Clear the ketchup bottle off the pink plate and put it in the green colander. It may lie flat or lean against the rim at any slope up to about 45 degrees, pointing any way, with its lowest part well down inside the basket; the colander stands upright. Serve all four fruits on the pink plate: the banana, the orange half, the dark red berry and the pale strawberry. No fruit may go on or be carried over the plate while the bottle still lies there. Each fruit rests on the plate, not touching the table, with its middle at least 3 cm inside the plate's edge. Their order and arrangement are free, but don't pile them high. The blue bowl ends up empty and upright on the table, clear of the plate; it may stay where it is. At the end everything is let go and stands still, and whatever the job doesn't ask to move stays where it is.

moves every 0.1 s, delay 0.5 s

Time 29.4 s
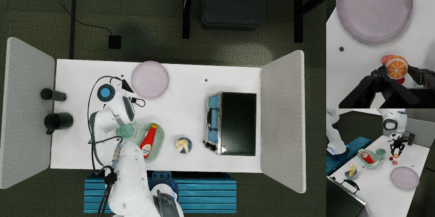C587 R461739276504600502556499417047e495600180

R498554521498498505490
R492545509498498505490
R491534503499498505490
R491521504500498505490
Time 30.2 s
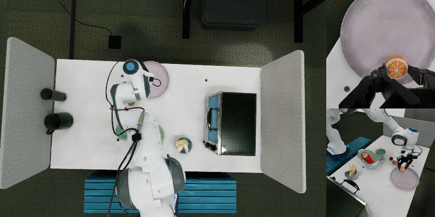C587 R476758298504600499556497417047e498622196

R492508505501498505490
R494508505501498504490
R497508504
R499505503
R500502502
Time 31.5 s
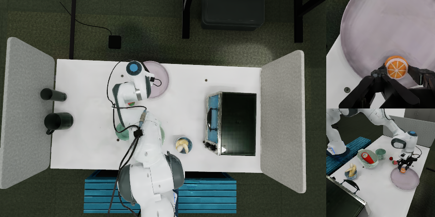C587 R474761300500600500558500418047e499626197

R501500498
R501500498
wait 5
R501500498499500500525
R501499498499500500525
R501499499499500500525
R500499499500500500521
R500499500500500500507
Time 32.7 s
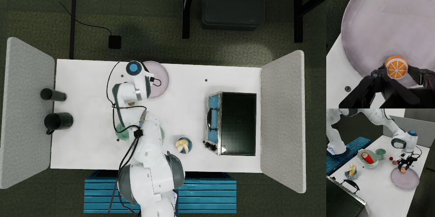C587 R474761299500600500558501418047e499625197

hold
hold
hold
hold
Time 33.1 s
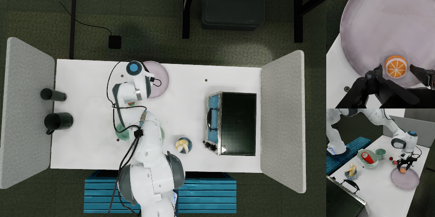C587 R474762299500600500558500418072e499625197

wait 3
R500484500
R500470500
R496453494500493499500
R493441486500486499500
R486453472499473499500
R483471460499463499500
R482491453500456499506
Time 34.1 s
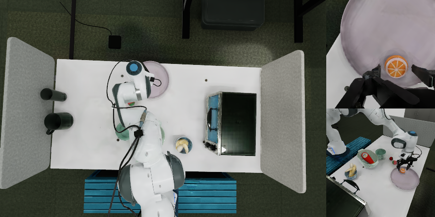C587 R474760300500600500558500418072e499623197

R482505451500454498506
R482510453501453498508
R481510456502452499500
R482507460503453499505
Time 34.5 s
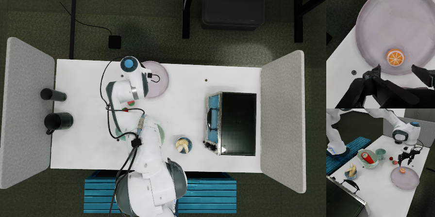C587 R468744296498600500574501433072e499615193

R483505462503455500500
R488502470503464499500
R492501477503472499500
R498499488503483499500
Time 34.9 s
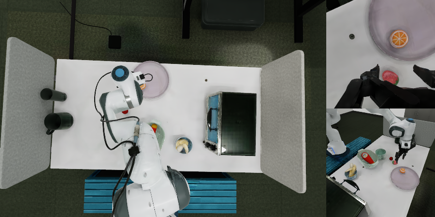C587 R461746282499600497597500475080e500609188

R502498496503490500500
R505498501503495500500
R506498503503497500500
R505499503503498499500
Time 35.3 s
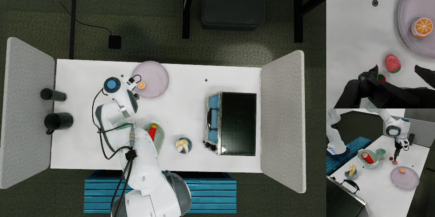C587 R454748271499600497599501515083e500605186

R503499503503499499500
R502499502
hold
hold
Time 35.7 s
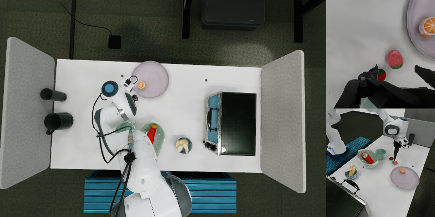C587 R454748269499600497598501522083e500604185

hold
hold
hold
hold
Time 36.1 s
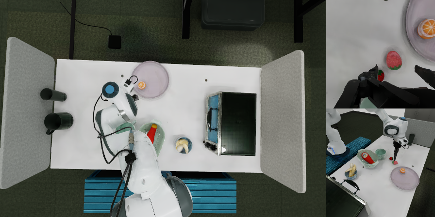C587 R455748270500600500597500524083e501603185

R500514503
R501528505
R500539505
R499548505
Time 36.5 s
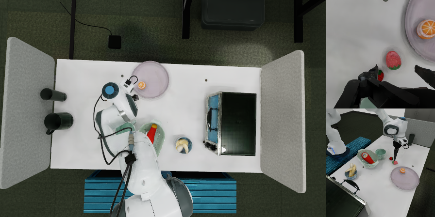C587 R455748270500600500597500524083e501603184

R499546502
R498539501
R497526503499500500489
R497515505500500500489
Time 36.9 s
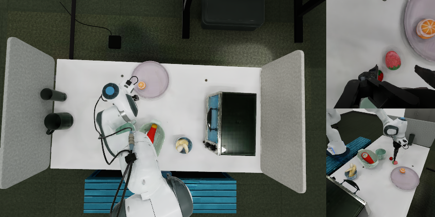C587 R456751269500600500597500523083e501605186

R497509507500500499489
R497507508
R498507508
R498507508
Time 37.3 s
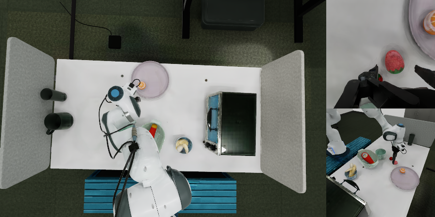C587 R456761268499600500597501523083e501609189

R498507507
R498507504
R499505502
R500503500
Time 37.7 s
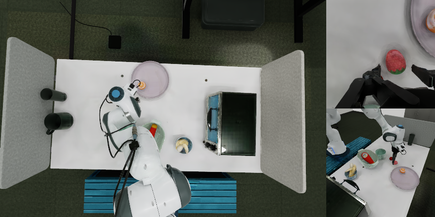C587 R456762268499600500597501523072e500610190

hold
R502498499500500500460
R502497498500500500460
R501497498500500500460
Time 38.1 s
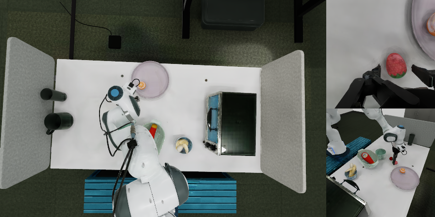C587 R455764270500600500597500523072e499611190

R501497498500500500460
R501497498500500500460
R501497498500500500460
R501497498500500500460
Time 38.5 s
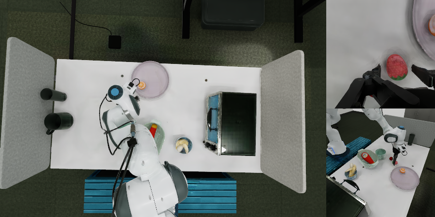C587 R455764270500600500597500523057e499612191

R501497498
R501497498
R501497498
R501498497
